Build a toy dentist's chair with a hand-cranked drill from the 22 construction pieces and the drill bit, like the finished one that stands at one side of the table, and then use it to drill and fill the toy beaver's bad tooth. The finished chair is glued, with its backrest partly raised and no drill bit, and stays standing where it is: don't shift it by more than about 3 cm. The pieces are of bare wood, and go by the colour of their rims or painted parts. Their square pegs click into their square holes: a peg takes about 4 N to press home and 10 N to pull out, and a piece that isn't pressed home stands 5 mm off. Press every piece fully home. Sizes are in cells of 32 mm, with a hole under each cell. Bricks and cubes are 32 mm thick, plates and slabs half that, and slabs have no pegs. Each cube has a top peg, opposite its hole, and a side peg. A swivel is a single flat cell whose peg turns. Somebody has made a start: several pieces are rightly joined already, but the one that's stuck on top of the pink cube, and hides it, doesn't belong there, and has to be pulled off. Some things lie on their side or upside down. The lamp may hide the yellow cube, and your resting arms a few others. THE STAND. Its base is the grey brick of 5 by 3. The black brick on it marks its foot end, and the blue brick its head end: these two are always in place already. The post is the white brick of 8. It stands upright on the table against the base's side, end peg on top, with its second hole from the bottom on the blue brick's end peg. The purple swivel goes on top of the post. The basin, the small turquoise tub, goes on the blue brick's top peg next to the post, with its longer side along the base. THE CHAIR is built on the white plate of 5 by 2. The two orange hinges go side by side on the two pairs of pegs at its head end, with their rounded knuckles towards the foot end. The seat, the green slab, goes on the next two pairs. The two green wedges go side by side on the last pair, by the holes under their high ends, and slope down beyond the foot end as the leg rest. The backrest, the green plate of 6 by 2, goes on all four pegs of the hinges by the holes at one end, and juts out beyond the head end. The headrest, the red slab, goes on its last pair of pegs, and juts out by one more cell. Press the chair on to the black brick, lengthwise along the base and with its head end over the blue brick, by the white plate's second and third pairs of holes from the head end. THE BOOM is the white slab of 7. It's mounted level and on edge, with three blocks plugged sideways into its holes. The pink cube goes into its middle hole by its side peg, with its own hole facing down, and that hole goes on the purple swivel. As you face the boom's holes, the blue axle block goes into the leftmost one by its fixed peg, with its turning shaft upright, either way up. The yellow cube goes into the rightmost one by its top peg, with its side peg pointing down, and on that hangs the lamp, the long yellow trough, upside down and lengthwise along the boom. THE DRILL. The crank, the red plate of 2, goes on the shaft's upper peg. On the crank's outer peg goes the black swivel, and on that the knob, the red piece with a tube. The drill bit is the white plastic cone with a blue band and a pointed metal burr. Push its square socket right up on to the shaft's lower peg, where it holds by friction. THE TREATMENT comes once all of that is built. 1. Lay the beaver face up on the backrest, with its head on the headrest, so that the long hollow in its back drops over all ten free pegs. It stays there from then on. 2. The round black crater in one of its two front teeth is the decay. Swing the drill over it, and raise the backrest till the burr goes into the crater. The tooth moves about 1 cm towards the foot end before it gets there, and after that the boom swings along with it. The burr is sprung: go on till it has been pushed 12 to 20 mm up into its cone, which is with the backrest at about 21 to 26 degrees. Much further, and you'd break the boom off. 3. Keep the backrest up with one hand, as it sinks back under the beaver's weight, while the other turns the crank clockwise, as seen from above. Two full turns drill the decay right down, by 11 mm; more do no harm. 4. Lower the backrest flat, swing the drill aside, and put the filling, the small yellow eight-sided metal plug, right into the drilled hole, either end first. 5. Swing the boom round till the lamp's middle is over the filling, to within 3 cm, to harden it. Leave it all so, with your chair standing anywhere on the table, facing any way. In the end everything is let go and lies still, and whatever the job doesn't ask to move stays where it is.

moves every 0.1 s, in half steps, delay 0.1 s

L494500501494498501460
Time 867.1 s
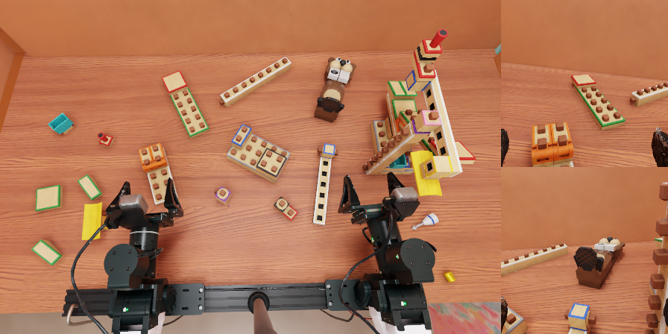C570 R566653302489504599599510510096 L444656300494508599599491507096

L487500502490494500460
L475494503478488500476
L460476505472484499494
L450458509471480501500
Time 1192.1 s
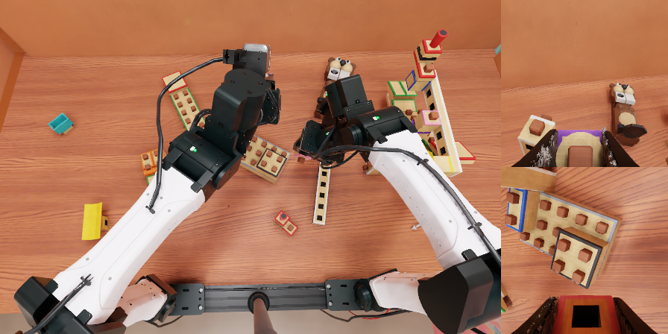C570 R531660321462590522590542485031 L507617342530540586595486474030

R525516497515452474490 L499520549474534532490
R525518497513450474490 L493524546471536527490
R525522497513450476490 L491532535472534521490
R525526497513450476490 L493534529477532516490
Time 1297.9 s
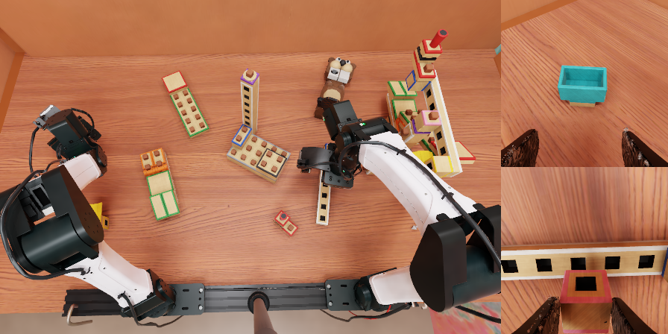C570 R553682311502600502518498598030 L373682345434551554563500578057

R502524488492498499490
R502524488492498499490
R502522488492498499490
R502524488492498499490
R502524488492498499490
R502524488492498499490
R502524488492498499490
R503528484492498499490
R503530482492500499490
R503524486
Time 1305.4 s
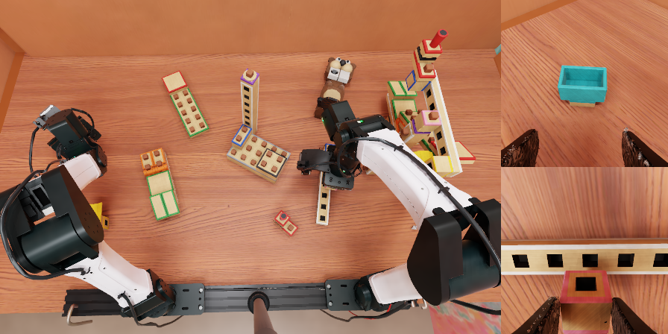C570 R554682309503600497518502598030 L373682345434551554563500578057

R501488504
hold
hold
hold
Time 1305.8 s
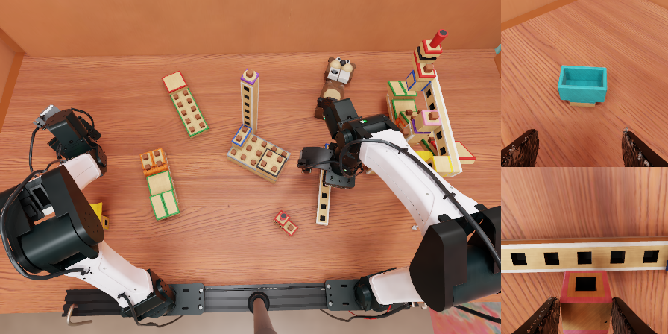C570 R554680310502600499518500598030 L373682345434551554563500578057

R494504501497498495490
R489510502496496491490
R489512504496496491490
R488518500494498489490
R486518497492498486490
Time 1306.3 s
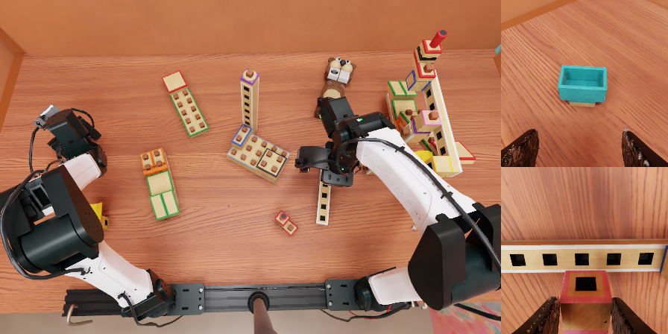C570 R553680310505600500516500599030 L373682345434551554563500578057

R488516500494500489490
R494520501495500493490
R500526500
R500526498498502498490
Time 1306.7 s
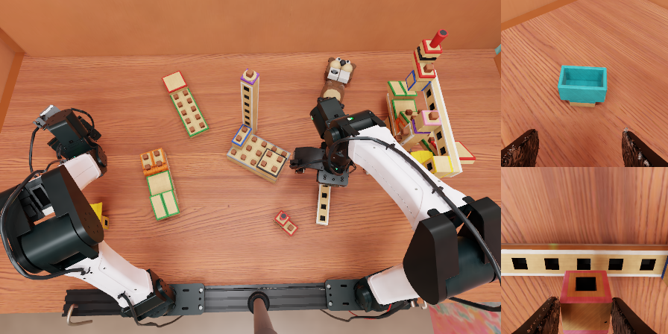C570 R551680310508600499515500599030 L373682345434551554563500578057

R499528496
R502528490
R503528484493502497490
R503528484493500497490
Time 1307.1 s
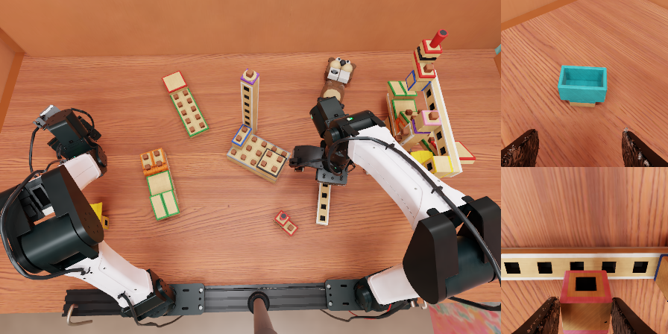C570 R551681312507600501515498599030 L373682345434551554563500578057

R503526484493500497490
R503526484493500497490
R503526484493500497490
R503526484493500497490
R503524484493500497490
R503530482493500497490
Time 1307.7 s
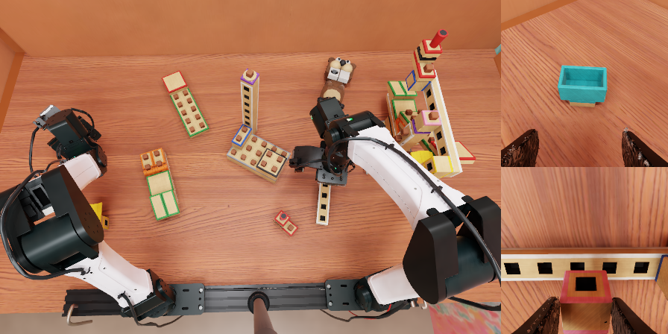C570 R551681311508600501515498599030 L373682345434551554563500578057

R504530480493500497490
R503528482494500497490
R503522484494500497490
R500518488
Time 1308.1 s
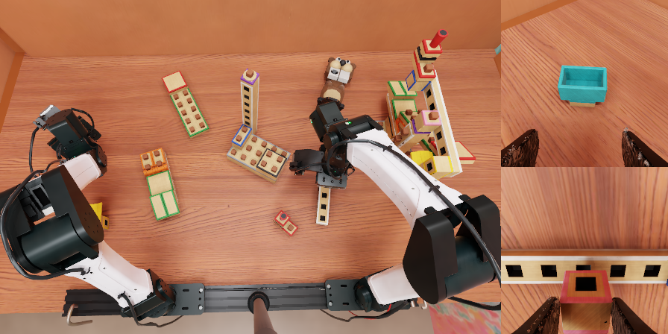C570 R551683310508600499515499599030 L373682345434551554563500578057

R499508494
R498502498
hold
hold
R497502504
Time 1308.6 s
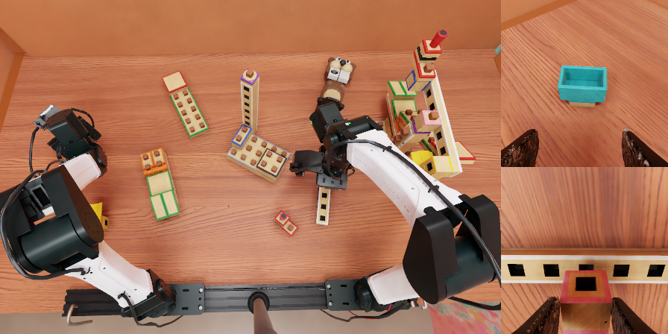C570 R551684310508600499515500599030 L373682345434551554563500578057

R497502504
R497504504
R498504502
R498504502
R498504502
R496504501
R498504502
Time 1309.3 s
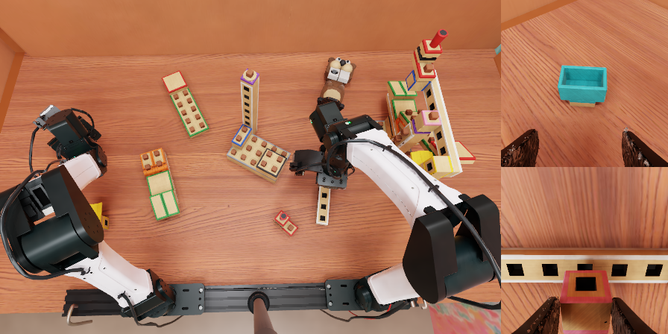C570 R551683310508600499515500599030 L373682345434551554563500578057

R498504502
hold
hold
hold
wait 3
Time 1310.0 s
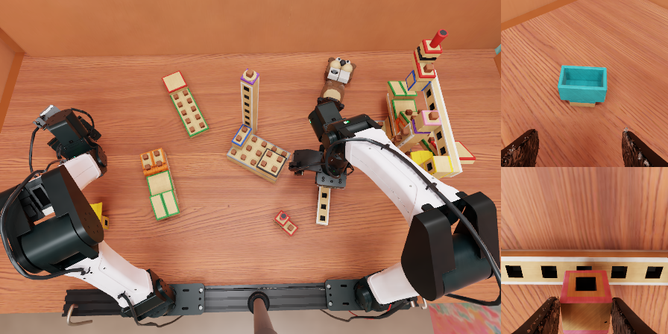C570 R551684310509600498515500599030 L373682345434551554563500578057

hold
hold
R500502500
R500506500498502498490
R500504500
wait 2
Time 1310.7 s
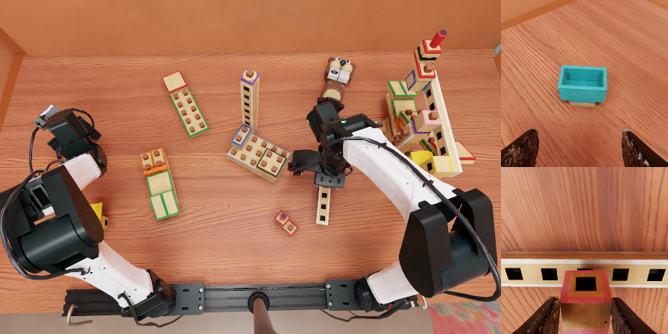C570 R551685310510599497516501599030 L373682345434551554563500578057

hold
hold
hold
hold
hold
R500500498
R500500498500498500490
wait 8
R501506494
R504512491496500499490
R504514489
R504514489
R505516487
R505516487496498499490
R506514491496500497490
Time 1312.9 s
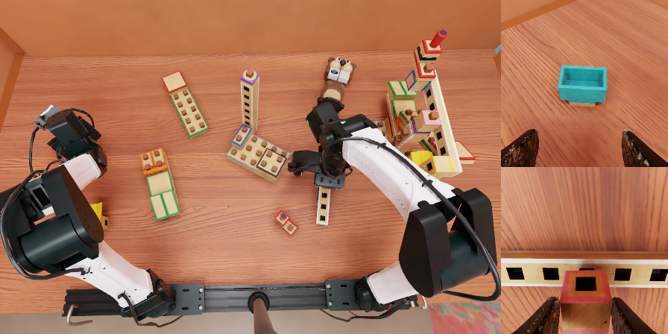C570 R551685310510599497516502599030 L373682345434551554563500578057

R505512495498504498490
R501512496
R497512495500504502490
R497514493497500504490
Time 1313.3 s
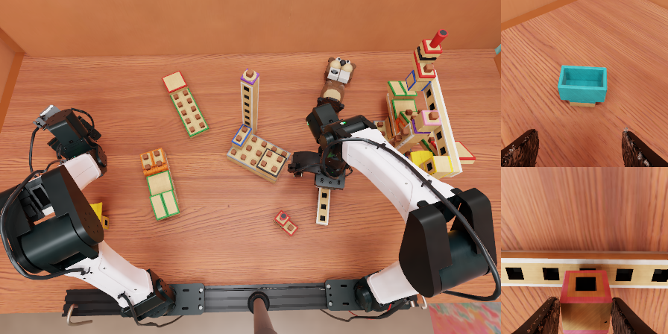C570 R551685310511599497515501599030 L373682345434551554563500578057

R498514489495498503490
R502512488496500499490
R506512491
R505508495
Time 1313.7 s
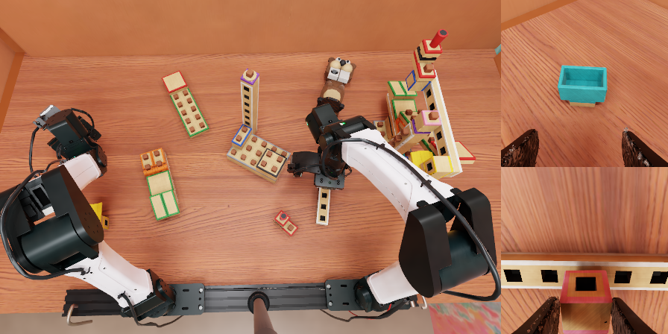C570 R551686310510599497515501599030 L373682345434551554563500578057

R502506498498502500490
R502506498
R502504498
R502506498
R502506498
R502506498
R502506498
R502506498
R502504498
R502504498
R502504500500504500490
R502506500
R502506500
R502506500
R500506500500502500490
R500508498498504500490
R499508494498506502490
R501508494498506500490
R503506493496506499490
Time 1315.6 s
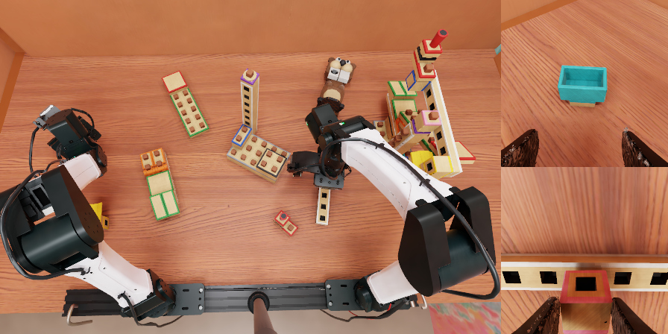C570 R551686310511599497516501599030 L373682345434551554563500578057

R505508495496500497490
R505508497498496498490
R503506496498498500490
R501504494
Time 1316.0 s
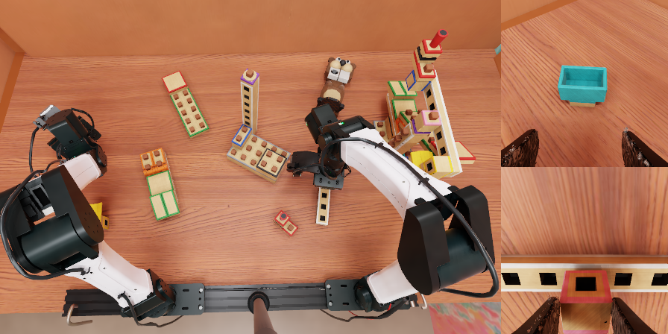C570 R551687310511599497516501599030 L373682345434551554563500578057

R501504494
R501504494
R501504494
R503504494
R503504494
R503504494
R503504494
R503504494
R502512490496500501490
R502518488
R501524486494500501490
R501528482492500500490
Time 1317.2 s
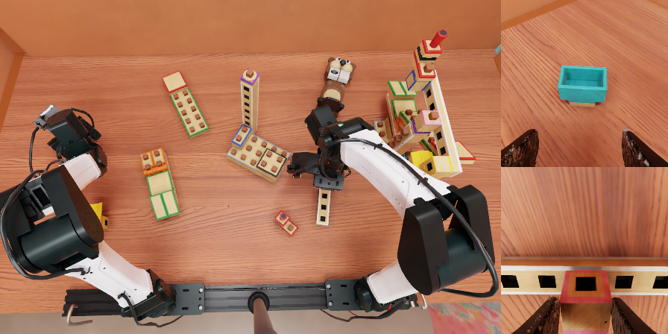C570 R551688310511599497516501599030 L373682345434551554563500578057

R502532478487500502490
R502536476486500501490
R500536478484500499490
R498536479481500494490
R498536477487500495490
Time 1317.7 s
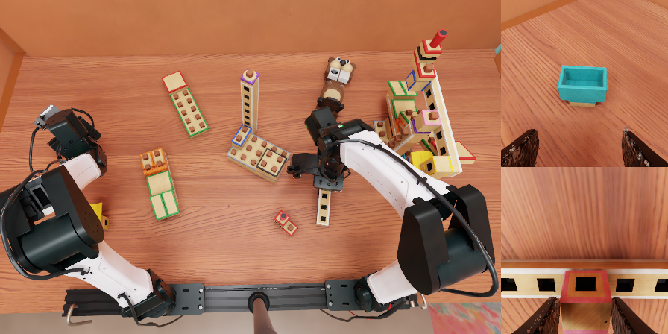C570 R551688309511599497516501599030 L373682345434551554563500578057

R499536473493500495490
R502536470496500501490
R506536471495500507490
R505534474486500510490
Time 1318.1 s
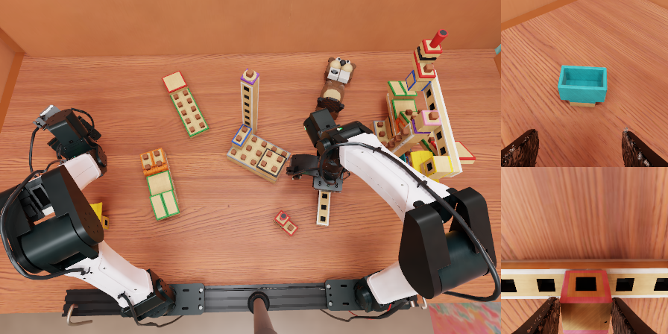C570 R551688309512599500516498599030 L373682345434551554563500578057

R504534478479500512490
R500534480475500505490
R497534483472500499490
R498534479480500498490
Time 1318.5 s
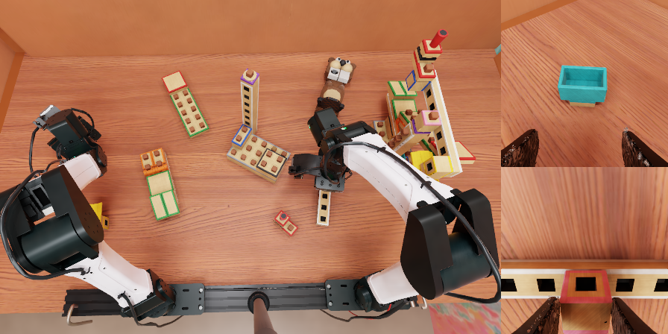C570 R551688309509600498515501599030 L373682345434551554563500578057

R499536475488500498490
R499536473490500498490
R501536474488500498490
R501536474488500498490
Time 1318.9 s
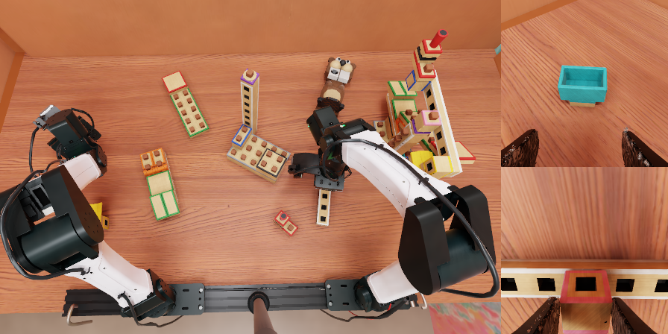C570 R551688309509600497516502599030 L373682345434551554563500578057

R500536476486500497490
R500536476486500497490
R500536476486500497490
R500536476486500497490
R500536476486500497490
R500516490494500499490
R500496502502500498490
R500496502
hold
R498498502502500500528
R498498502502500500528
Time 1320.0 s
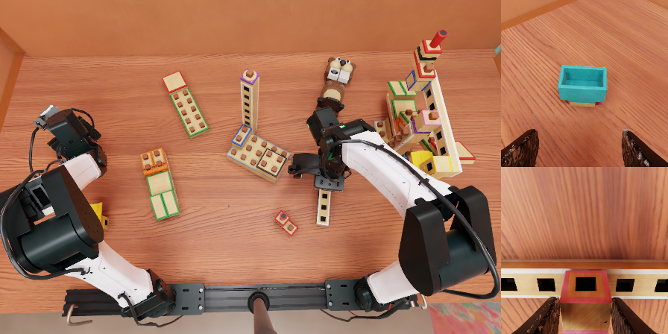C570 R551688309509600497516501599032 L373682345434551554563500578057

R498498502502500500522
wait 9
R498492500 L498502502
R498488502 L495504505
R498470502 L486510512500500500515
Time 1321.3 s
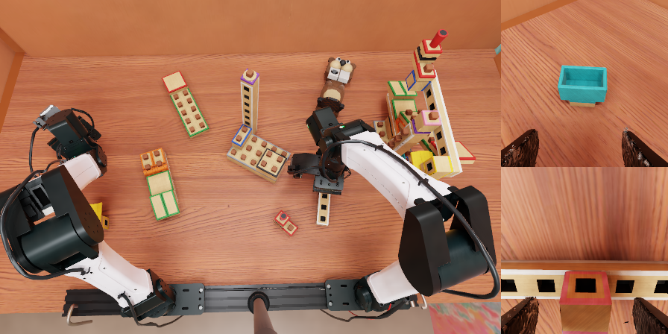C570 R551688310509600498515501599057 L373682345434551554563500578057

R495452503 L476516520500500500515
R495430507509508504500 L471518525502500500507
R493416513517514505500 L469512525
R501416504523524508500 L476504522
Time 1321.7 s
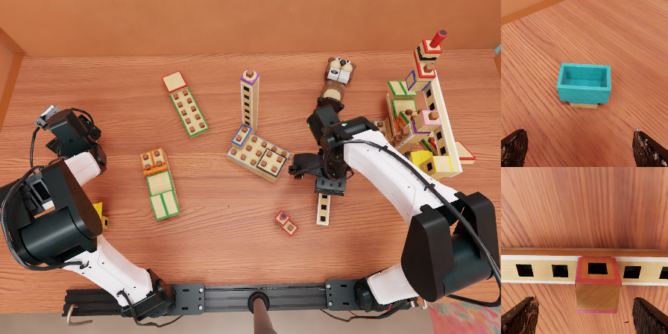C570 R551683307510599496517502599057 L371685346433552553562500578071

R507422497528532511500 L480500519
R513430486528540513500 L487498516
R519442473526544515500 L490496512
R523456466521546516500 L490496510
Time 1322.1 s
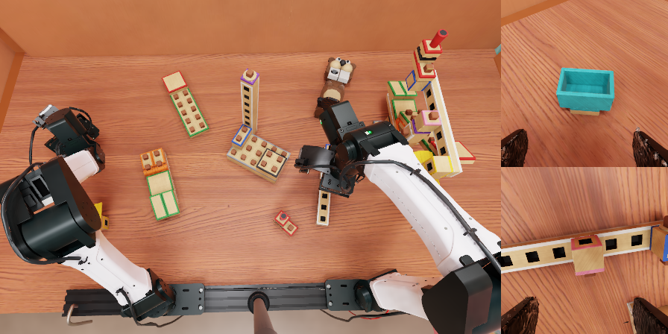C570 R552670306505599511530488595057 L369686348433552553562500579071

R525462464519548518500 L490496510
R525466466519550520500 L490496510
R523468466520550522500 L490496510
R521474465520548524500 L492498509
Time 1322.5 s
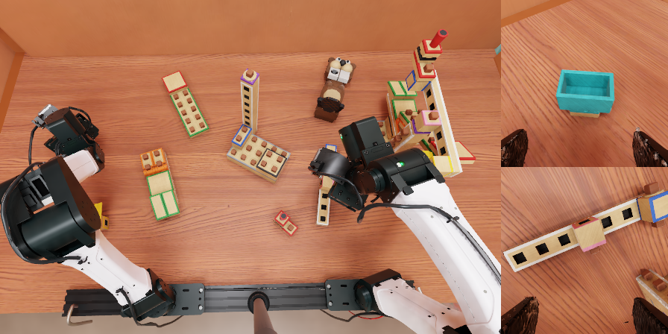C570 R555663300501597524551479584057 L368686348433551553562499578071

R518474467520548526500 L497500506
R518480469519546528500
R516482468519546528500
R516486468519546530500
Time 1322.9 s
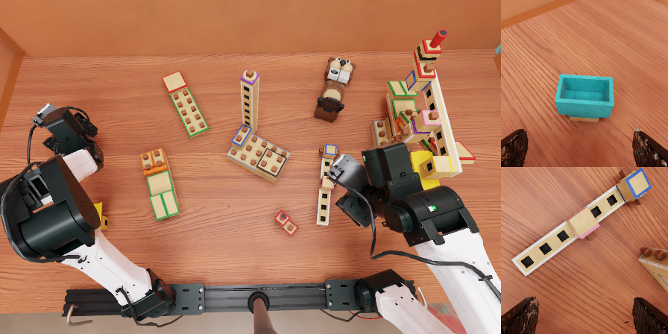C570 R559659293496593538570475567057 L368686349433551554562499578071

R514488468518544532500
R514492470516544532500
R511496472516542532500
R507498483509532526500
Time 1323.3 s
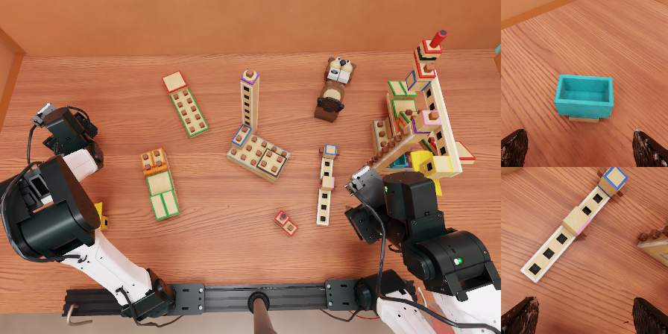C570 R561656287492585551585479548057 L368686349433551554563499578071

R507500485508528524500
R507502487508526524500
R507500485510526524500
R503500493507520518500
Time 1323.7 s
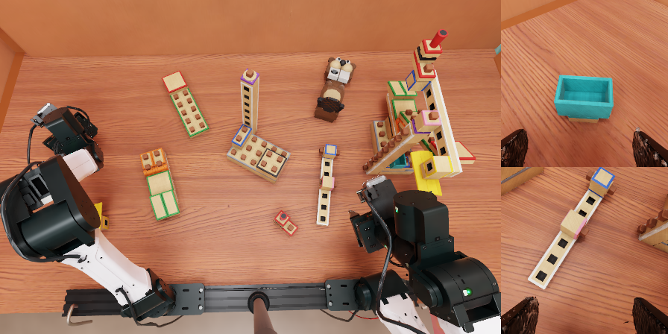C570 R562656284491581559593485535057 L368686349433551554563499578071

R503500493507518518500
R504502491508520520500
R504502489510520520500
R503500493507518520500
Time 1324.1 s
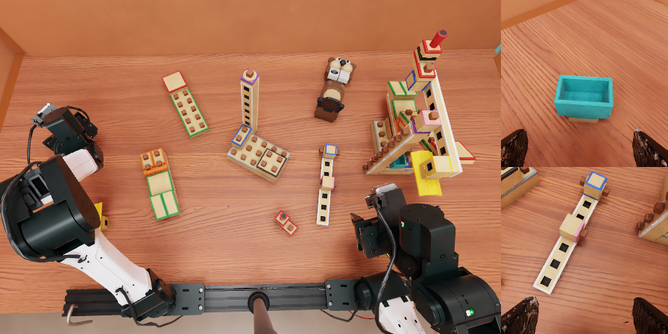C570 R563656282489576564596491526057 L368686349433551554563499578071

R503500496505516515500
R502500498502510511500
R502500500500508508500
R500500502499504504500
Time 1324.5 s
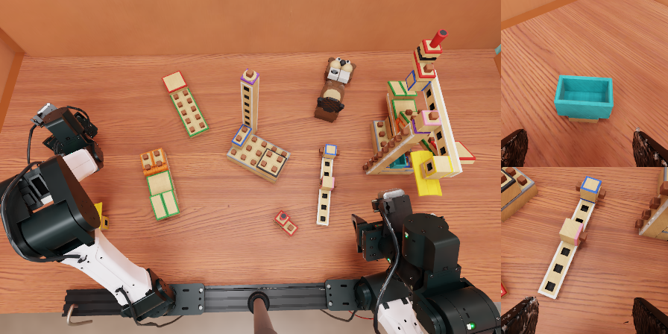C570 R563656281489573567598497520057 L368686349433551554563499578071

hold
hold
L490506508500504500518
L481514517498508500518
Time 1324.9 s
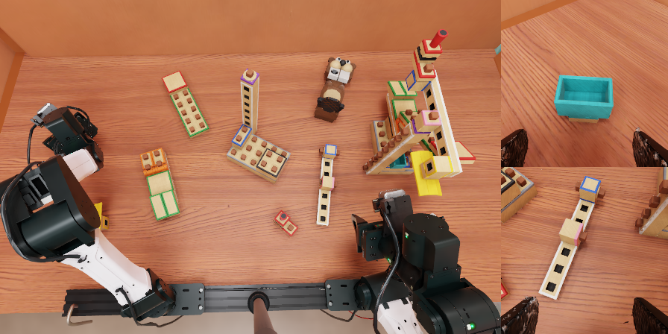C570 R563656281489573567598498519057 L368686349433551554563499578076

L474520521498510500509
L472522519498512500500
L474522521498508500500
L476520522498506500500
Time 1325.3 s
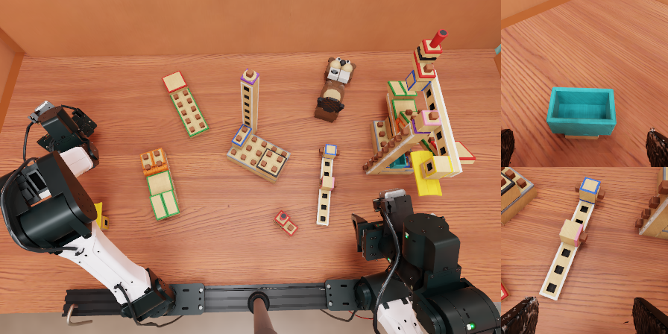C570 R563656281489573567598498518057 L363689353435551557566499575089

L483514517
L486516512
L486514510
L484516507
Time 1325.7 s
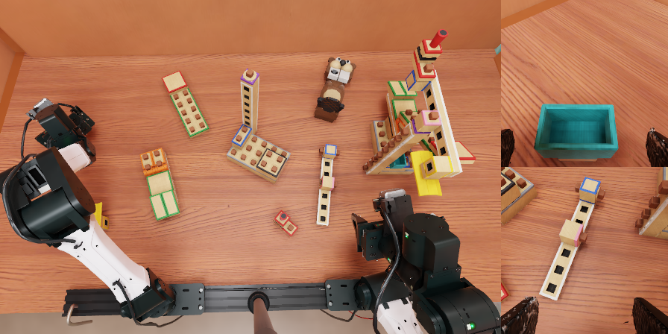C570 R563656281489573567598498518057 L360691356436550558567499574089

L487516506
L489514502
L489514502
L489514504
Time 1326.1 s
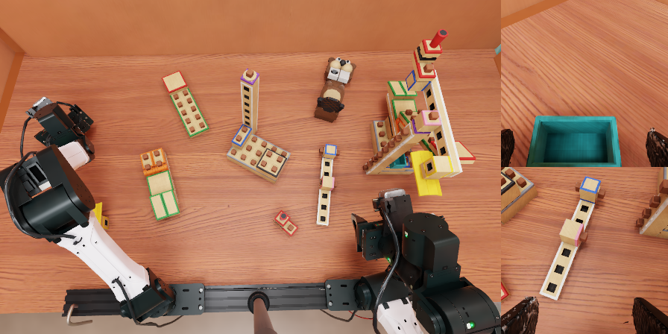C570 R563656281489573567598498518057 L358692358436550559568499574089

L489514502
L492512499
L497510495
L497508495
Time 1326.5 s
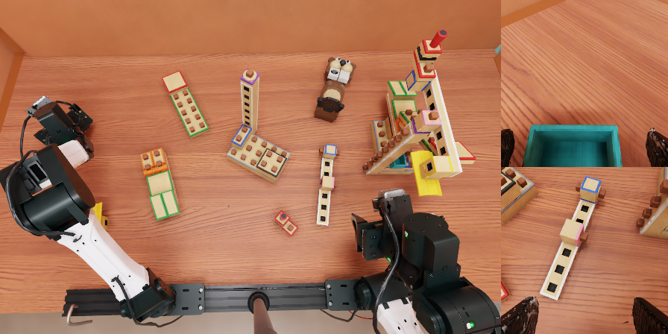C570 R563656281489573567598498518057 L357693359437550559568499574089

L497506495
L497508493
L497508493
L499508494
L499508494
L499508494
L499508494
L499508494
L499506494
L499506496
L498504498
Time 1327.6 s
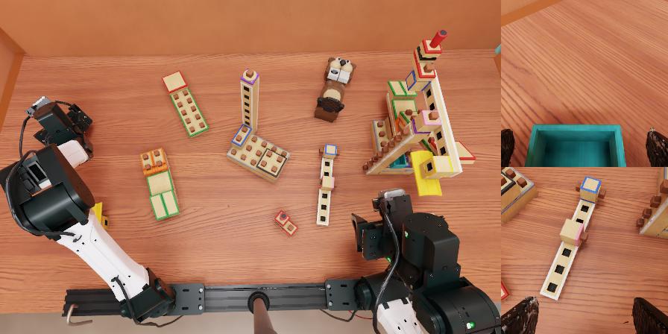C570 R563656281489573567598498518057 L357694359437551558567500574089

L500504498
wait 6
L500502498500500500460
L500502498500500500460
L500502498500500500460
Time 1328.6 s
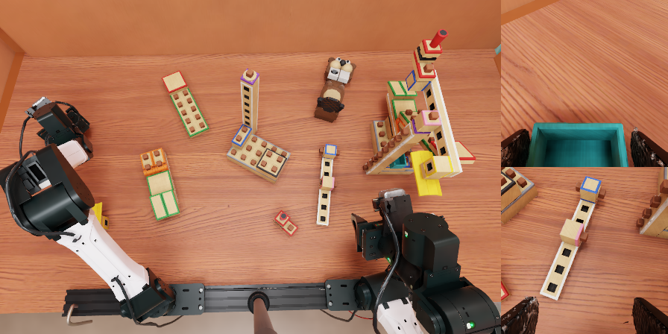C570 R563656281489573567598498518057 L357694359437551558567500574060

L500502498500500500460
L500502498500500500460
L500502498500500500460
hold
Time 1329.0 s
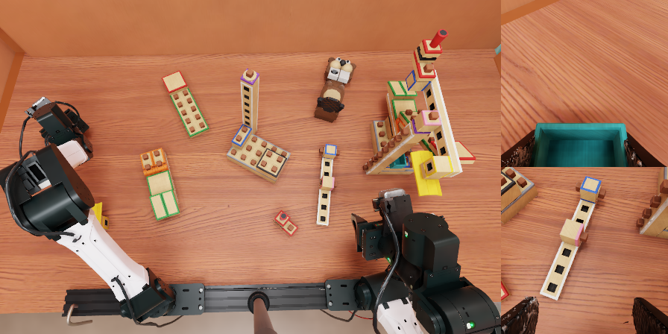C570 R563656281489573567598498518057 L357694359437551558567500574051

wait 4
L502502498
hold
L502504498
hold
L502504498
L502504498
L502504498
L502504498
L502504498
L502504498
L502504498
L502504498
L502504498
hold
L500484502502500502490
L499468506504500503490
L509452508504502503490
L518436512504504503490
L542424516504510503490
L564412526507516505490
L567410533509518506490
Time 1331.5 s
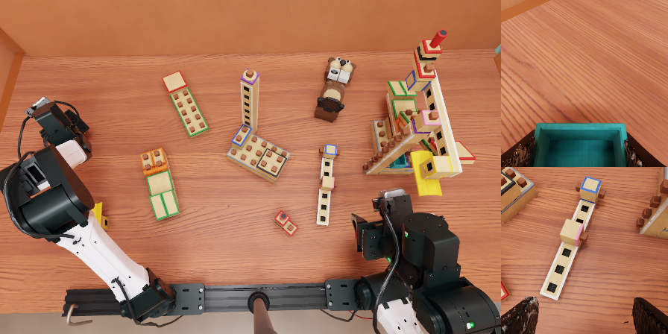C570 R563656281489573567598498518057 L359693358438553557568501573051

L577412535509522506490
L580418527509522504490
L585422524507524503490
L591422525507524503490
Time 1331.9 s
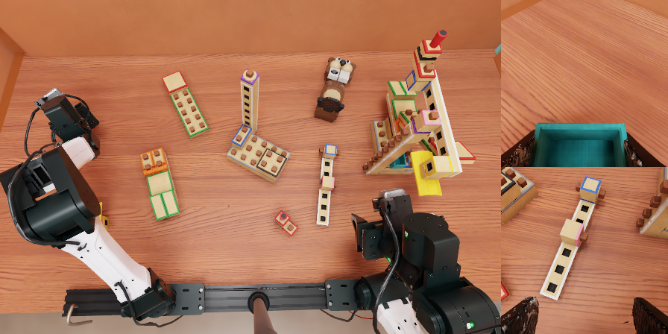C570 R563656281489573567598498518057 L370687361444553564575500566051

L595420524507526503490
L594424520509524504490
L593424515509526504490
L593428511507526503490
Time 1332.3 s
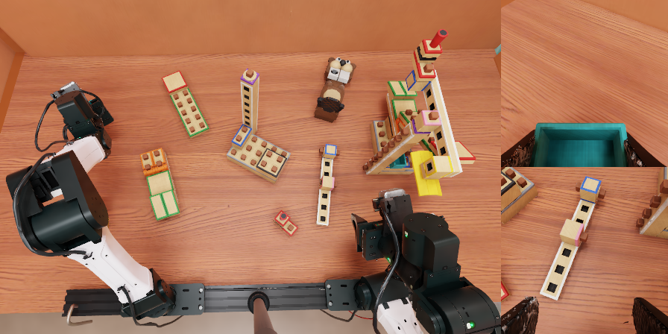C570 R563656281489573567598498518057 L384682363452553570582500557051

L592428509508526501490
L597428506510526502490
L597430502510526502490
L596434498508526501490
